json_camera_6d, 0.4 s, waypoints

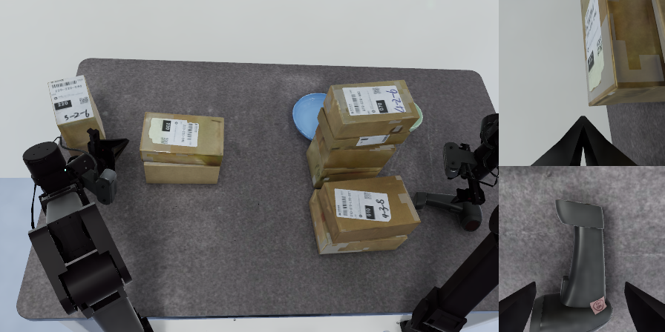R 525 58 1000, -11 55 83, 17 -81 56, 72. L -283 -54 876, 53 -55 65, -20 66 72, 0. Camera 911, 11 -54 -84
{"right": {"position": [0.525, 0.058, 1.000], "rotation": [-0.979, -0.203, 0.003, 0.170, -0.809, 0.563], "gripper": 0.072}, "left": {"position": [-0.283, -0.054, 0.876], "rotation": [0.826, 0.513, -0.234, -0.203, 0.658, 0.725], "gripper": 0.000}}

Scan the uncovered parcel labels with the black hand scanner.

{"right": {"position": [0.525, 0.056, 1.002], "rotation": [-0.979, -0.203, 0.004, 0.171, -0.813, 0.557], "gripper": 0.072}, "left": {"position": [-0.293, -0.054, 0.882], "rotation": [0.821, 0.519, -0.239, -0.198, 0.651, 0.733], "gripper": 0.000}}
